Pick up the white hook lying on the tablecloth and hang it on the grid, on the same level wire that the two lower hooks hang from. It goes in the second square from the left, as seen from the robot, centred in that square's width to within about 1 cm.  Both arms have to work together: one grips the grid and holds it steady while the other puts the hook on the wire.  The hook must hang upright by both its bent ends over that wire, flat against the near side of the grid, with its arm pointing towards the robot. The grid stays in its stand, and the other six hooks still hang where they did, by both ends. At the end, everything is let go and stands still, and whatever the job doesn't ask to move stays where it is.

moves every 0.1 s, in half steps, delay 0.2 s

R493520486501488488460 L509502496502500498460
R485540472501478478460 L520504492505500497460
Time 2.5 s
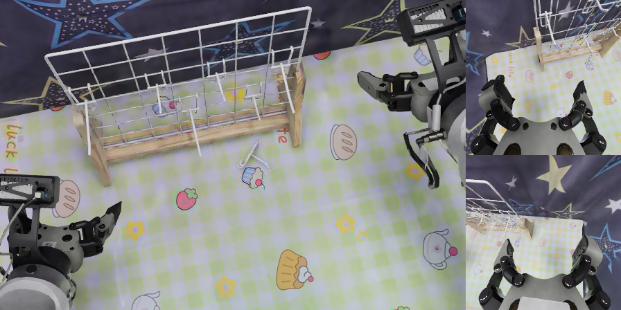C571 R557680345476559577596502528121e599695241 L446713308504558582600499495121e448705183

R483552466499474473460 L527508489505500495460
R485552466500474471460e556488477 L527506489505502495460
R485552466502474472460e559482480 L527506487505502495460
R489552465502474470469 L527506487507500495461
R485554464500474471484 L527508487505500495476
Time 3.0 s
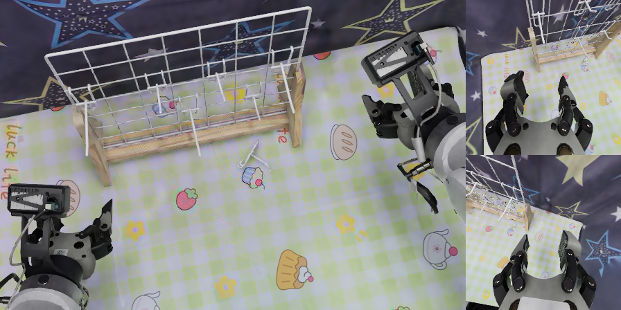C571 R553690338473563573587483546054e606695237 L450713306507554584600496495055e450705179

R485552464499474473494 L527510487505502495489
R485552464499474473500e537482489 L525506489505500495500
R485550466502474472500e536478493 L525508489505500495500
R486548468502474472500 L527506489505502495500
R482546468502474472500 L525508487505502497500
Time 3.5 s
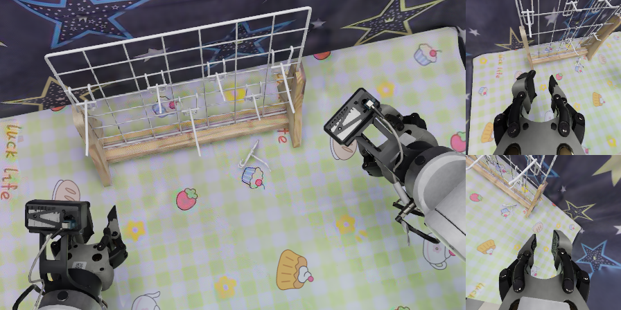C571 R549703329473569567566463565030e615692233 L457714304509548587600492494023e454703172

R479544473502472472491 L527506489505500495500
R476542479501472474491 L527508487505500495500
R475536491501474474495 L527508487505500495500
R470536496501474474500 L525508487505500495500
R465530501501474474500 L527508489505502495500
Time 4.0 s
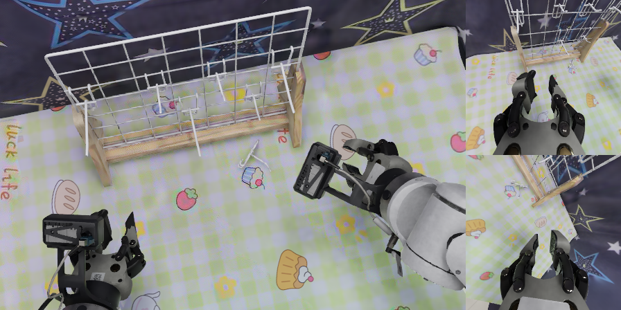C571 R544715322476575562537448577023e618689234 L463715302511542590599489493023e457702166

R462530504501474474500e480490539 L527510489505502495500
R464528507501474474500e477488540 L525510489505500497500
R465526509501472474500 L525510487503500496500
R463526509501472476500 L527510487505500495500
R461528508503474476500 L527510489505500495500
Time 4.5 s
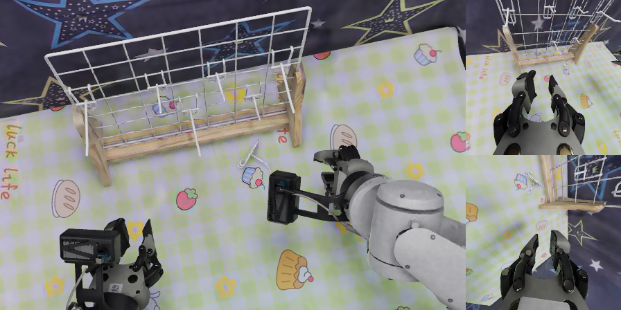C571 R536724322481580557503442581022e613688242 L469716300513537592599486492023e459700161

R462528506503474474500 L527512487503502495500
R460528504501472474500 L525508487505502495500
R460526508501472476500e470472547 L527508487505500495500
R460528508501474476500e469464551 L527510487505500495500
R465524511504474472500 L527510489505502495500
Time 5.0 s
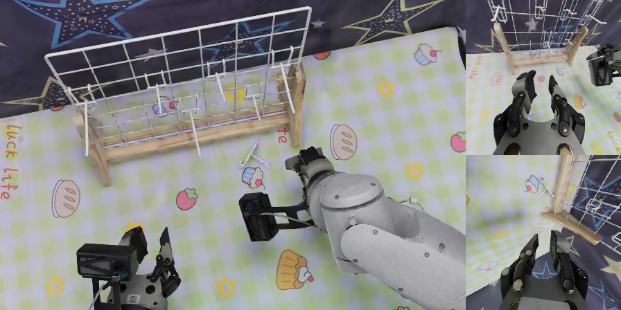C571 R528732324487583555469444577022e604686250 L475717297515531594598482491023e461698157

R463526509504472472500 L525510489503502496500
R462528506501472474500e456466542 L527508489505500497500
R461528508501472474500e456458546 L527508487505500495500
R467526522504472472500 L527510487503502495500
R470526526503476474500 L525508489505500495500
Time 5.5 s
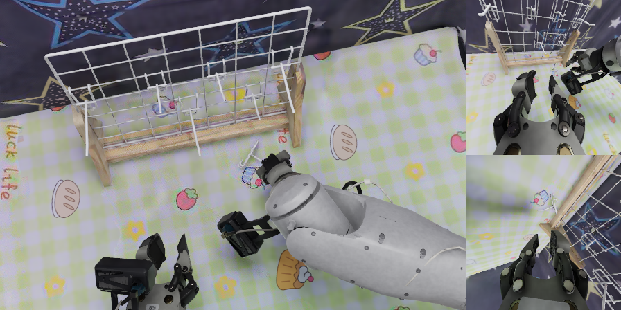C571 R519741325494584553439455565022e595679260 L482718295516525596597479489023e463696154

R480518518501486484500e461464529 L518506494
R486512518500490490500e469458528 L511508494
R492508527502490490500 L509504496500500498500
R495508525502490492500 L509504494
R494508517501492494500 L507504495502502498500
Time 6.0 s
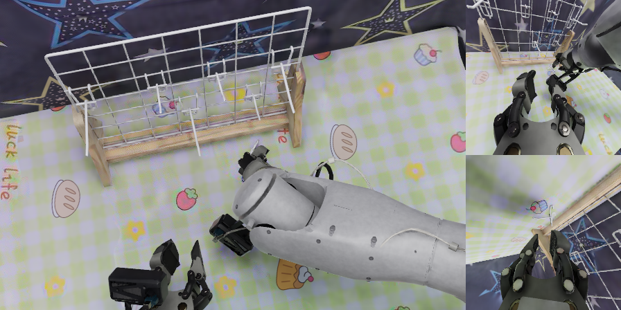C571 R514747330499585553423465554022e585670267 L486719294517521596597477488023e465695153

R495508515501496494500e474466517 L507502497
R494508511501496494500e472460519 L505504497
R496500518504494493500 L505502497
R497502516501494494500 L507504497
R496504511501494496500 L507504497500500498500
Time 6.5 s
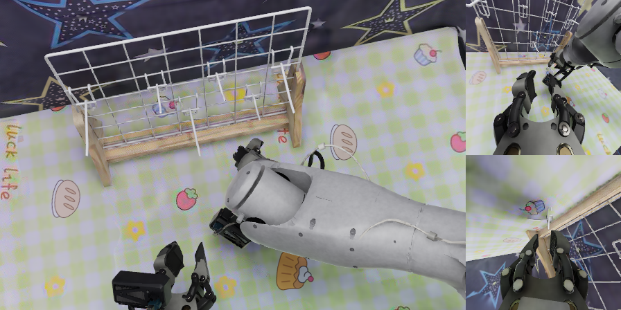C571 R513749334501584554419469549022e579664270 L487719293518520596596476487023e465695152

R496502507e484480507 L505502497
Re489482506 L502502498
R499496504
hold
hold
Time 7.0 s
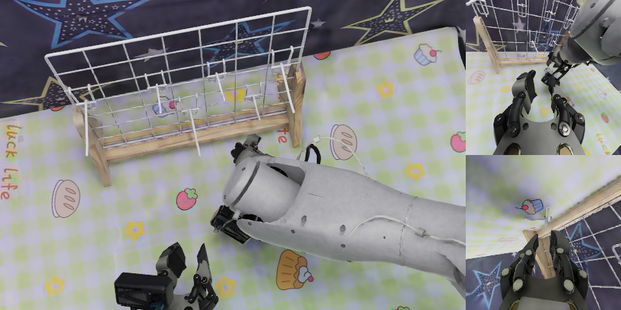C571 R513750336501584555417471547022e575662272 L488720293518519597596476487023e465694152

hold
R499514512498502500500
R499526524498504500500
R501528525500506498500
R499522512
R498518508e474494499
R500518508e475490501
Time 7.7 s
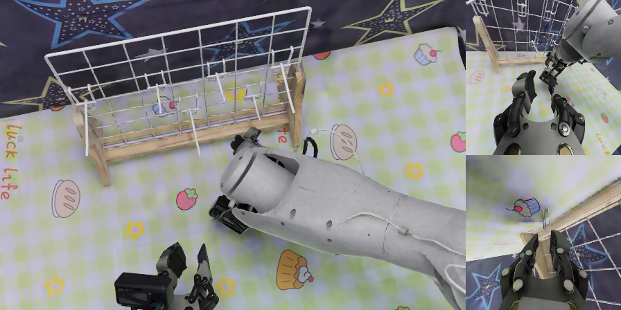C571 R513754340503584554418471549022e570663271 L488720293518519597596476487023e465694152

R503510515
R501510513
R500512510
R499516504
R499514504
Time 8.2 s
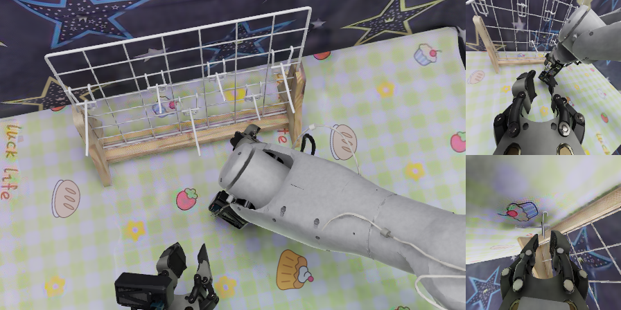C571 R513757343503584554418471549022e566662270 L488720293518519597596476487023e465694152

R500510502500500500477
R500506500500500500477
R500506498500500500490
R501506496e494494501
R501506494e494492501
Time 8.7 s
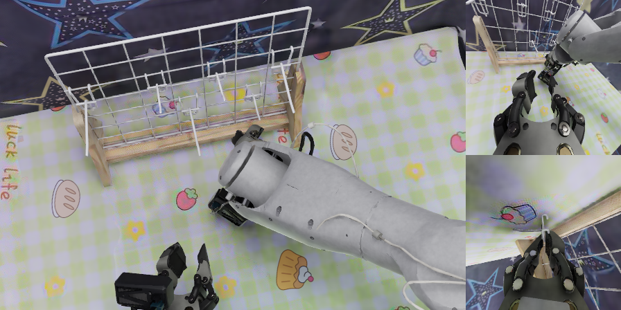C571 R513759345503584554418471549003e563663269 L488720293518519597596476487023e465694152

R501506494
R501506494
R501506494
R501504496
R501504496
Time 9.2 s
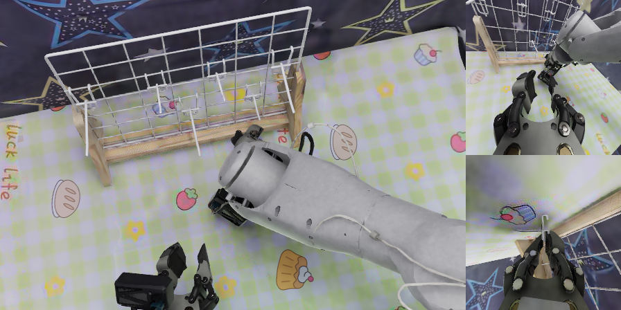C571 R512759345503584555418471549003e563662270 L488720293518519597596476487023e465694152

R501504496
R501504496
R501504496
R501504496
R501504496
R501502496
R501502496
R500504498
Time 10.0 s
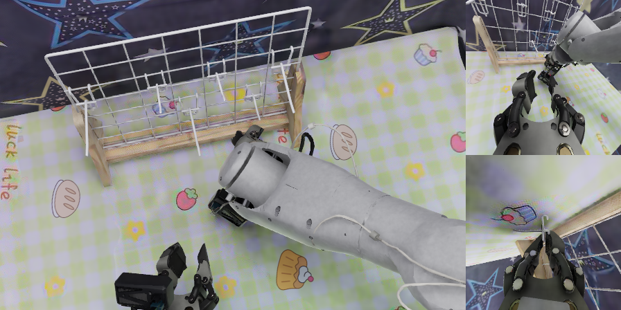C571 R513759344503584555418471549003e563662270 L488720293518519597596476487023e465694152

hold
hold
R501502496
R501482476496500501497 L500500500505500497500
R502462453495502505497 L500500500509500494500
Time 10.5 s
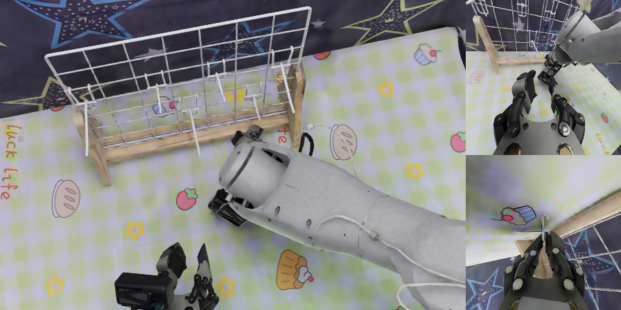C571 R513759344503584555418471549003e564662270 L488720293518519596596476487023e465694152

R498452461493510513497 L498504500509500496500
R496450471492516517497 L496502499509500494500
R492452478492518521497 L496500499509500494500
R488456479489520524497e537474508 L496500501511500494500
R490458481488524526497e534476505 L498500502511500494500
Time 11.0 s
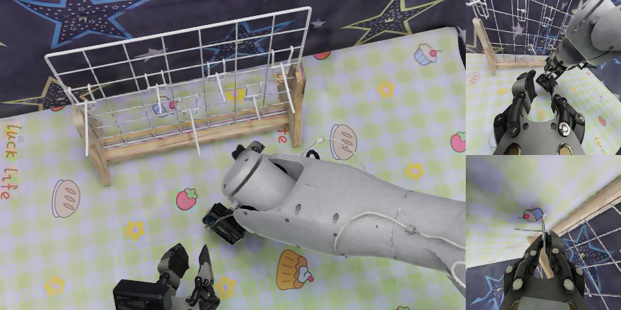C571 R511752333499588548425468558003e574658273 L489720293519511598595471485023e465694152

R489456483489524524497 L496500501511500494500
R490460481489524524497 L498498502512502492500
R489460483488524526497 L495500503509500494500
R490462479486522526497 L495498503509500494500
R490462479486524526497 L496496501512500492500
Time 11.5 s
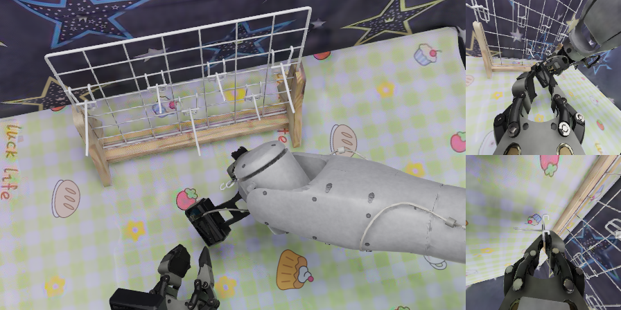C571 R507742326486592537448461576003e583655273 L489719293520501598593467481023e464695153

R488464477486524526497 L495498503511500494500
R488466477486524526497 L495500503511500494500
R488468477486524526497 L495498503511500494500
R488468477487524524497 L496500501511500494500
R487470475487524524497 L496498501512500492500
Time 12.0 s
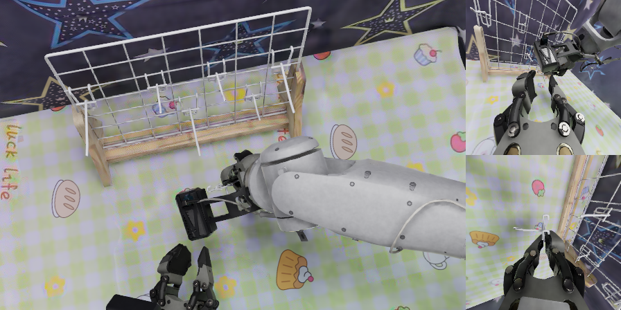C571 R502733319471591529475463589003e592656272 L489719293520490597590463478023e463697155

R485470474486522526497 L496500501510500492500
R487472475484522525497 L495498503511500494500
R485470476484524525497 L495498503511500494500
R484472478487522524497 L495498503509500494500
R486476481490516520497e520524484 L496498501509500494500
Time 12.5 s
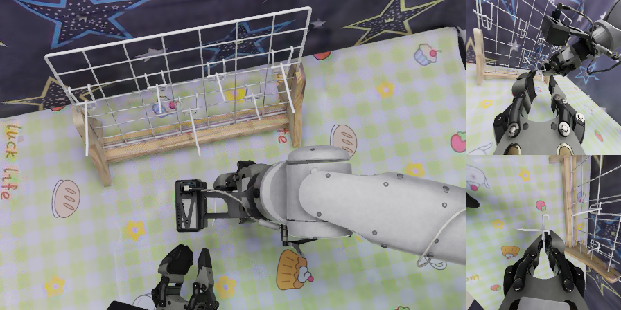C571 R498726312456586526503473596003e599659269 L490718293520480596588460473023e463698158

R489482485490514516497e515522487 L496498501507500495500
R496490491494508509497 L495498503
R497492493496506507497 L495496503504500499500
R495488493494508509498 L496496501507500497500
R494488491494508509497 L496498501505498497500
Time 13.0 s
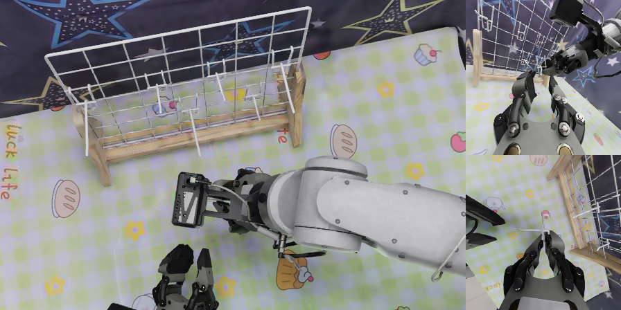C571 R495721308447581525518482597003e603663266 L490718293520474595586458471023e463699160

R493488494496508507497 L496498501505498497500
R493490492496508507498 L498496502
R493488492496508509497 L498498502505500497500
R497492495497504505498
hold
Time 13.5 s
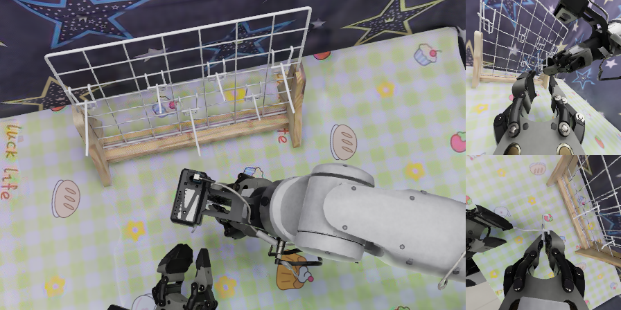C571 R493718306442578525526488596003e605664265 L489718293519471594585458470023e463700162

hold
hold
hold
hold
hold
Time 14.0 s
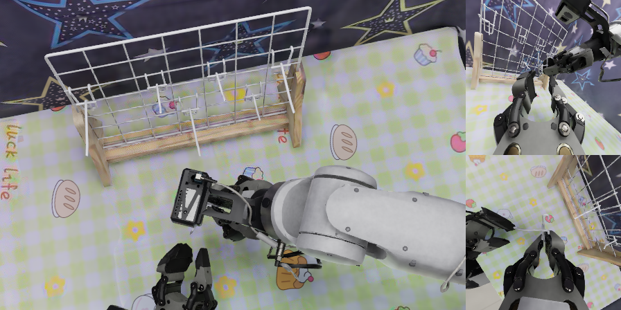C571 R493718305441577525527489596003e605665264 L489718294519470594585457469023e462700162

hold
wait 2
L503494517502502502500
L504490529
L502488531504502503500
L501494516
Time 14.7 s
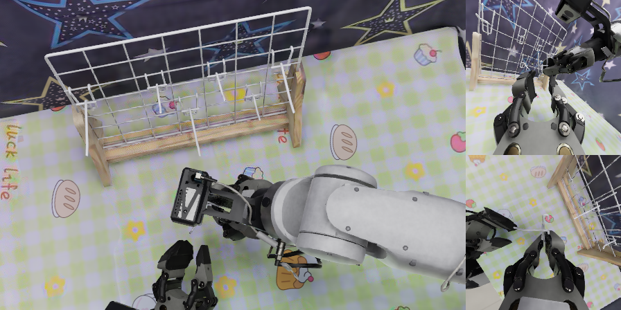C571 R493718306442577525527489596003e605665264 L490717295519469593585458468023e462701164

L501496515502500502495
L503496515500500500495
L503494517
L501496515
L501496515
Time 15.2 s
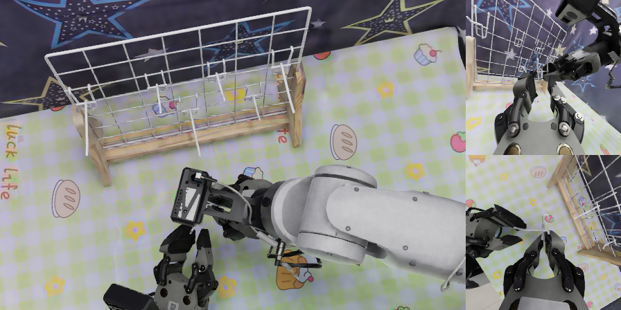C571 R493718306442577525527489596003e605665264 L490715300521468593585459467019e462702168

L501496515
L501496513
L498498508500498502480
L499500504500498502480
L500500502500500500492
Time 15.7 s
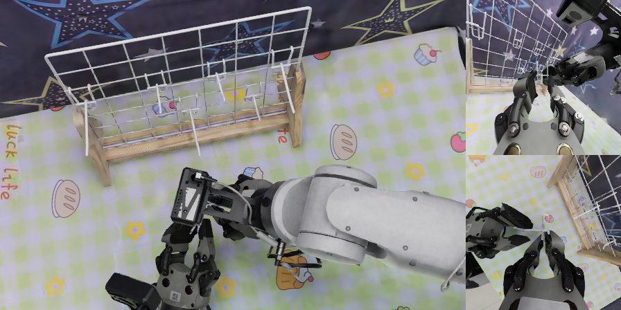C571 R493718306442577525527489596003e605665264 L491714303520468593585459467013e463703170

hold
hold
hold
R500500500500500500514
R500500500500500500513
R500500500500500500509
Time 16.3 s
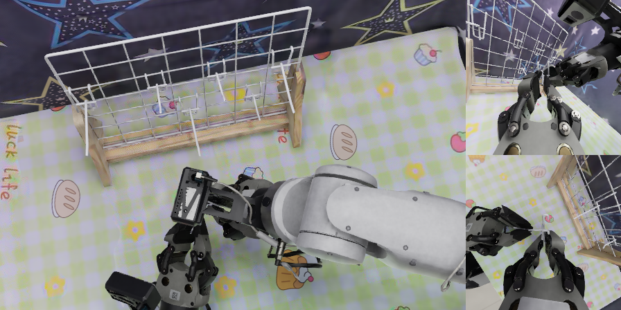C571 R493718306442577525527489596004e605665264 L491714304520468593585459467002e463703170

hold
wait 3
R525484499502500502500
R547466500501502506500
R542468503501504506500
R540466515504506509535
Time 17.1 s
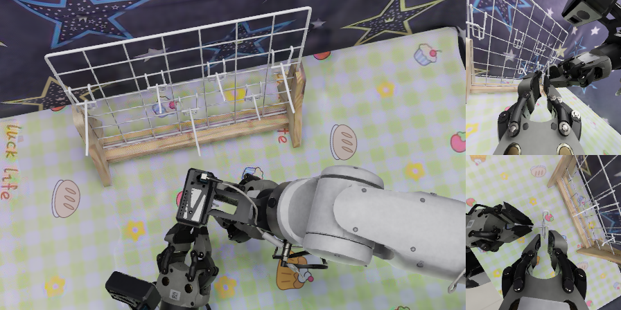C571 R496716305441576525527490596014e608664263 L491714304520468593585459467002e463703170

R544458522505506515535
R546462524503508513522
R546464526503510513505 L487504512497494505498
R543458529506510518500 L477506524494488511498
R546460534506510518500 L471504529496486511498
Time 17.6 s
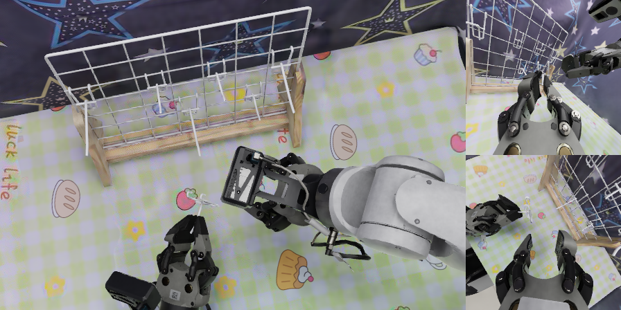C571 R506706310435569531534489594048e620661257 L490715304520469593586460468002e463703171

R543462538505510517500 L471504529496486511498
R540460543504510519500 L471508531493486513498
R540462545505510517500 L471506529495488513498
R539466549505510515500 L471504529496488511498
R536466553505510517500e509508486 L471508529493486513498
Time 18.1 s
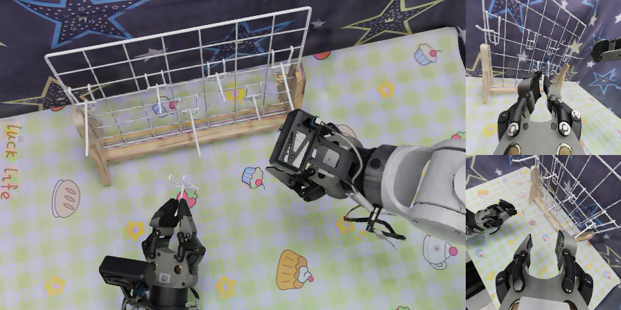C571 R516695319427555540543491590048e628659250 L483717311512476596593468481002e465704174

R534468554505510517500e506510489 L474508527495486513498
R529470555505510515500 L473508529496488511498
R529468557505508515500 L471508529494488511498
R527468557503508515500 L471506529494486511498
R524468560503508515500 L473506531495486513498e488504526
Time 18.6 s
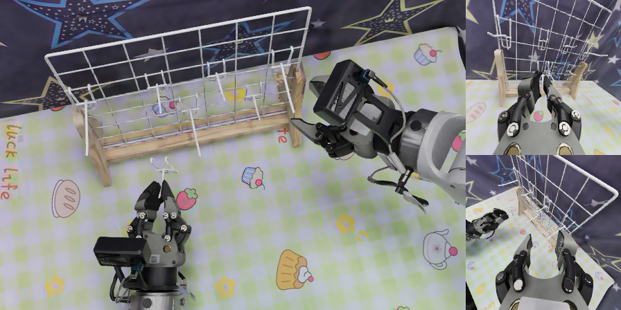C571 R525686333424542549551493586048e630659248 L476719319503482598597479493002e465704179

R517466563505508517500 L473506533495486513498e485506532
R515470556505508515500 L481506531496490511498
R505476552505506513489 L483506531496490511498
R499478551505506513489 L479506532494490511498
R497482544504506511493 L479502530496490509498
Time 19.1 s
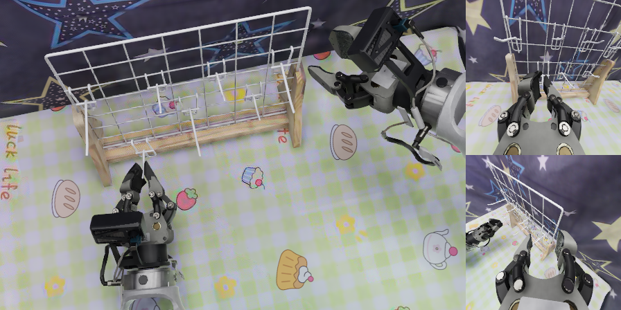C571 R530678348422530555557498582046e628660250 L468721327492487599599489506002e464705185

R497488526503502507500 L486500518499494506498
R488494518501502504500 L495502515497496504498
R484496517501502504500 L492504519497494504498
R481496514503500505500e479516510 L494500519e489500522
R485498513501502504500e482516508 L495500515499496504498e484500517
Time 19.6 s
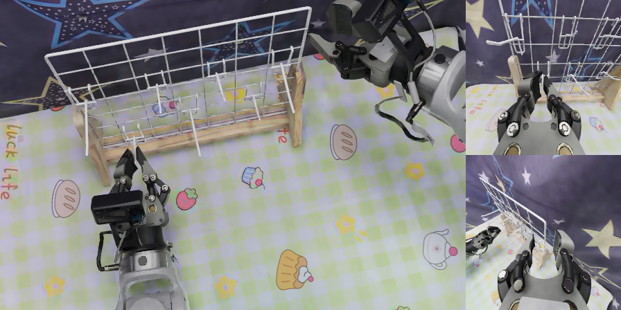C571 R529676356423524559561500579038e623662254 L464722332487489599599496513002e464705191

R486504509 L498500512
R488504510500500502500 L499500512499500504498
R490504510502500502500 L498502512497498504498
R488500510 L496502511
R491500506502500502500 L499500506
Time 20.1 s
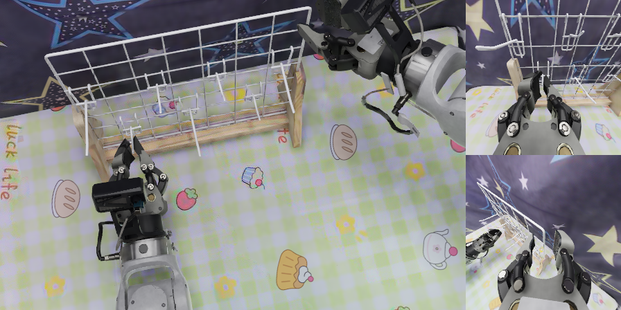C571 R526676360423521560562501579038e619664256 L463721336484490598599498516002e463705195

R495500503500500502462
R498500500500500502462
R498500500500500500476
hold
hold
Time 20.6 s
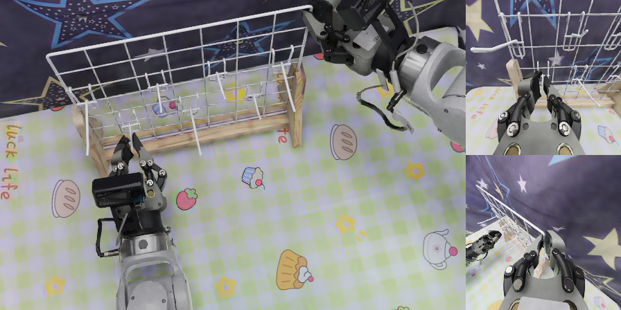C571 R525676361423519561562501579004e618665257 L463721337484490598599499516002e463705197

hold
L500502510
L500504520498498498498
L499500524
L497500524
L495506515
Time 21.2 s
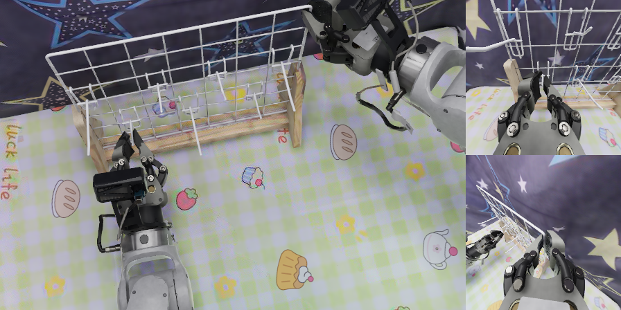C571 R525676361423519561562501579003e618665257 L463722340483491598599499517002e463705199

L497510505
L500514500
L500514500
L500510500e489500506
L500510500e489500506
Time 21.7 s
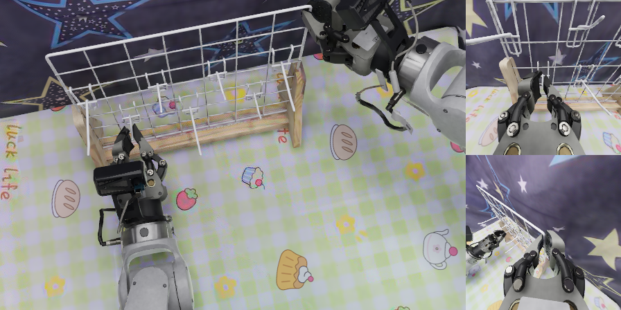C571 R525676361423519561562501579003e618665257 L462725342483491598599499517002e463705202

L502510498
L502508498
hold
hold
hold
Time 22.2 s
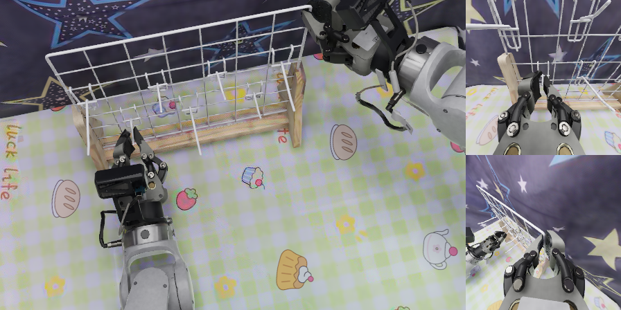C571 R525676361423519561562501579003e618665257 L462726342483491598599498517002e462705203

hold
L502502500500500500524
L502502500500500500524
L500498500502500500517
L500496502
hold
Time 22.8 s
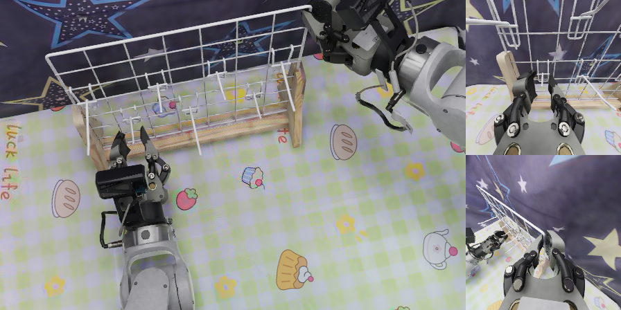C571 R525676361423519561562501579003e618665257 L462727342483491598599498517023e462705203

hold
hold
R500500500500500500535 L506500473500500500510
R500500500500500500535 L508500451500500500510
R500500500500500502525 L509506457498500500506
R512496490500500502507 L505506468
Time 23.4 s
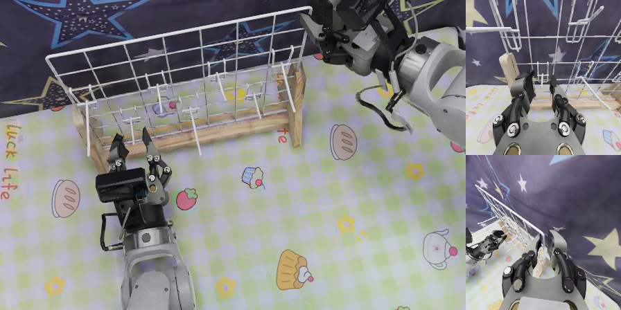C571 R525676361423520561562501579021e618665257 L463726339483490598599498517031e462705201

R522494482 L503500474
R528494483 L503504476
R523496487 L502502480
R519496490 L504502482
R516496491 L503502486
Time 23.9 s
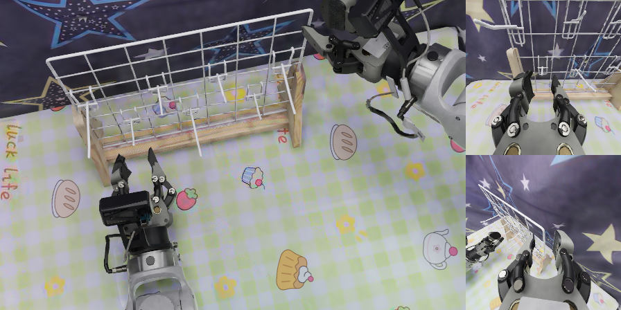C571 R528675358423520560562501579037e621664254 L464727332483491598598498517034e463706193

R514496493 L501502486
R514496493 L501502488
R514494493 L501504488
R511494494 L502502490
R507496497 L502500492
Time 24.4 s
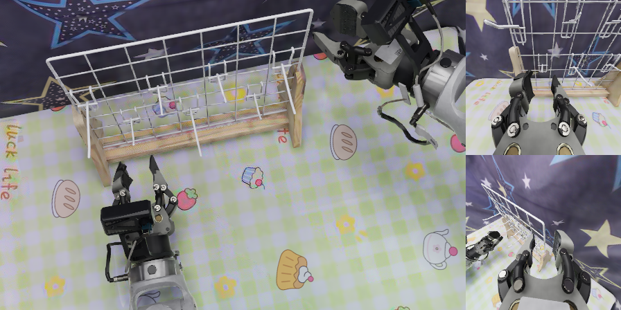C571 R531675355423520560562501579037e624663252 L465727329483491598598498517034e463706190

R504498499
hold
hold
hold
hold
